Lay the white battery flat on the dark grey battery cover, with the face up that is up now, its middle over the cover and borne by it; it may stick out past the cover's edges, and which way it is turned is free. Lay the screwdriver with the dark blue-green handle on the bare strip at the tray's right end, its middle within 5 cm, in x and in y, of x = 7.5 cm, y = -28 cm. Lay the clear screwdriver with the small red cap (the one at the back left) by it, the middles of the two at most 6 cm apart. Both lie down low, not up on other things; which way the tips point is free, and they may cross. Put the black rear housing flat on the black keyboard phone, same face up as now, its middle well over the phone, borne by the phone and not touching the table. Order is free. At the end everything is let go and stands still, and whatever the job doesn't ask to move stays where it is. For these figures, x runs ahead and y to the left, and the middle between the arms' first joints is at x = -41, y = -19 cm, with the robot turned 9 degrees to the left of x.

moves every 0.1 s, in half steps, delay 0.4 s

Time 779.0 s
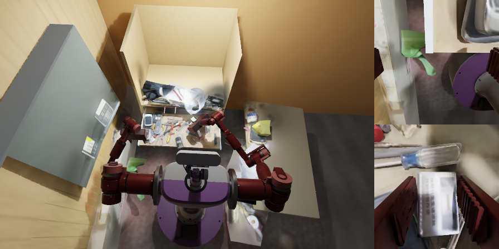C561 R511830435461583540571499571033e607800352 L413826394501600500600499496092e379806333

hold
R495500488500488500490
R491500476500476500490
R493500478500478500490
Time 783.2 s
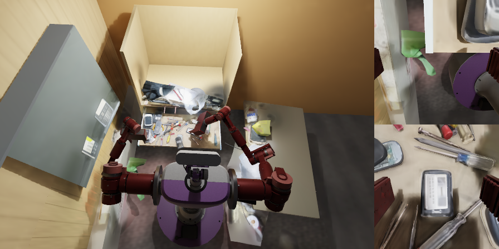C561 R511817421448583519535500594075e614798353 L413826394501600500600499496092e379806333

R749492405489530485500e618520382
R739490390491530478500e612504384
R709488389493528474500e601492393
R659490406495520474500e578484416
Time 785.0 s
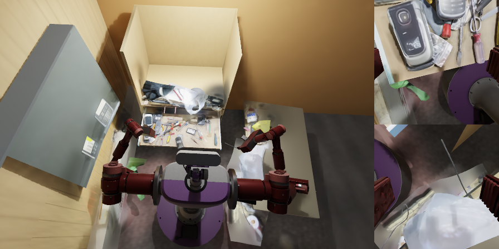C561 R597812385475594523568500574075e654803314 L432812402516596522596489474092e385806337

hold
L504502504502500498500e500500498
L517506517504504496500e498500496
L534512536508508494500e498500498
L549518552514512493500e496500496
L559522561516514491500e494500494
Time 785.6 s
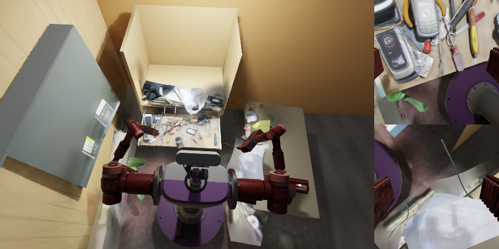C561 R597812385475594523568500574075e654803314 L441805404524593530593487465092e387806340

L564526569519514489500e494500494
L566528575523516489500e492500492
L564532575524518491500e492500492
L562532571526516493500e494500494
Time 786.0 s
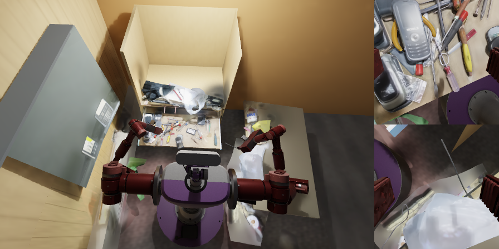C561 R597812385475594523568500574075e654803314 L449807413530589535589486457092e387806339

L555530565526514495500e494500492
L549530558524514495500e494500494
L541526550522514495500e494500494
L532522538520510497500e496500494
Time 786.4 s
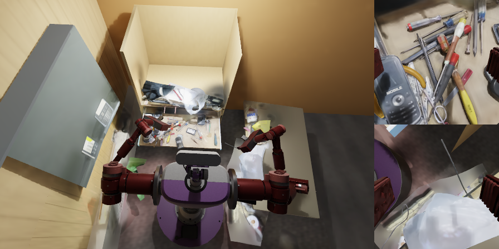C561 R597812385475594523568500574075e654803314 L463813429542579545582488444092e385806337

L523516527514508499500e496500496
L513510515508506500500e498500498
L504502506e498500498
L500500500
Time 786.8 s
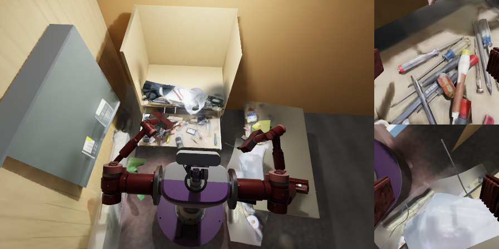C561 R597812385475594523568500574075e654803314 L473818440550568553576496435092e384806336

hold
hold
hold
L500510508500498500460
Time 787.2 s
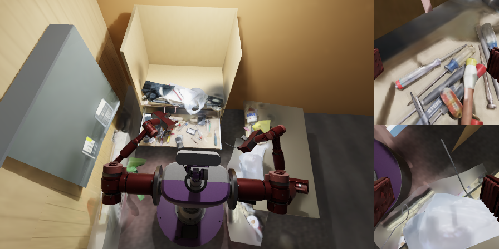C561 R597812385475594523568500574075e654803314 L475820443551565555573500432092e383806336

L499518516500498500460
L495522518500500500481
L497522516
L497522516
L497522518
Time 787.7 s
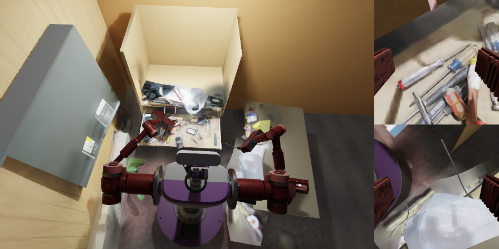C561 R597812385475594523568500574075e654803314 L475821444551566556574500433064e383806336

L499514512
L496516508
L492522508
L494516506
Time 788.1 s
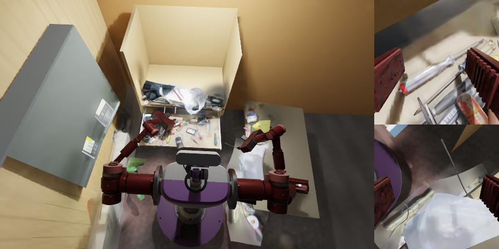C561 R597812385475594523568500574075e654803314 L474826447551566556574500433053e384806336

L496512504
L496512502
L498512502
L500510504
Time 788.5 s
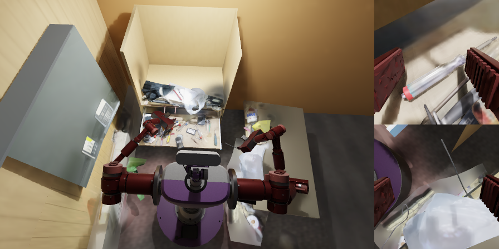C561 R597812385475594523568500574075e654803314 L473830450551565556574500433053e384806336

L500508506
L500506506
L500504502500500500460
L500502500500500500460
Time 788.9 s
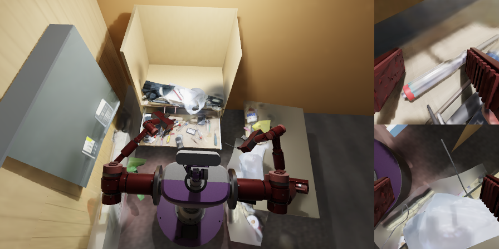C561 R597812385475594523568500574075e654803314 L473832451551565556574500433053e384806336

L500500500500500500468
L500500498500500500482
L500500500500500500486
L500500500500500500486
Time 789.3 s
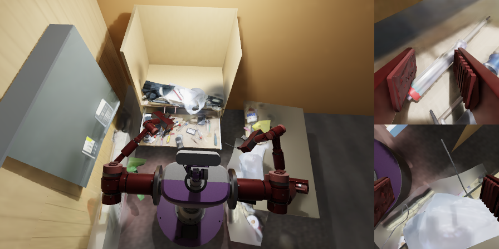C561 R597812385475594523568500574075e654803314 L473833452551565556574500433025e384806336

L500500500500500500486
L500490500
L498480498
L496476494
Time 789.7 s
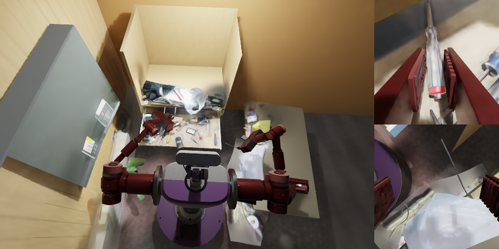C561 R597812385475594523568500574075e654803314 L473833452551565556574500433015e384806336

L494474492
L492474492
L492474490
L494484494
L492486492
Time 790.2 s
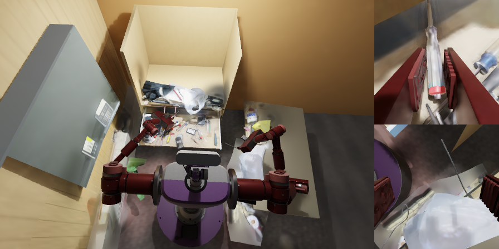C561 R597812385475594523568500574075e654803314 L473830450551566555574500432014e383806336

L487482487
L487480485
L487480485
L485482485
